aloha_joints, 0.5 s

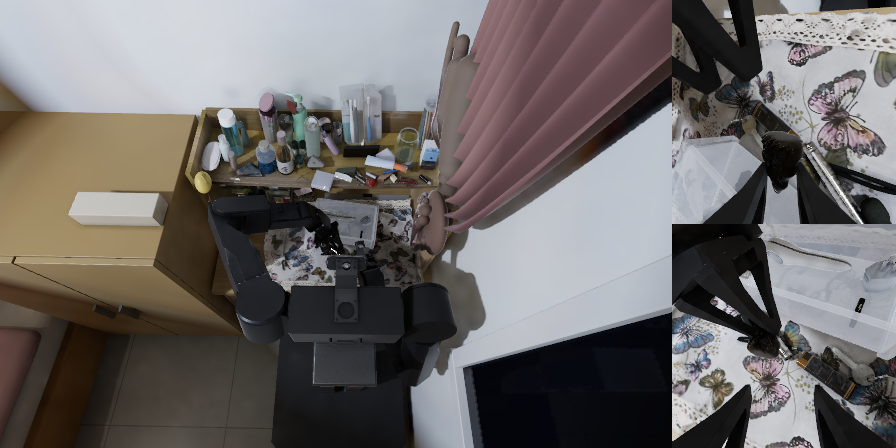R joints 14 4 33 -128 0 -15 64, 280 -31 114, 67 35 -66, 32 -93 -17, 43. L joints 72 -28 -104 94 -20 -39 30, 340 16 86, -32 -58 -75, -27 82 -51, 20. Camera -193 27 1303, 46 0 -89, 2 -100 1
[1.260, -0.486, -1.815, 1.635, -0.341, -0.674, 0.527, 0.20, 0.249, 0.077, 0.570, -2.232, 0.004, -0.262, 1.115, 0.43]

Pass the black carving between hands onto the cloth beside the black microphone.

[1.286, -0.596, -1.940, 1.674, -0.560, -0.586, 0.601, 0.08, 0.219, 0.060, 0.576, -2.192, 0.031, -0.263, 1.117, 0.44]
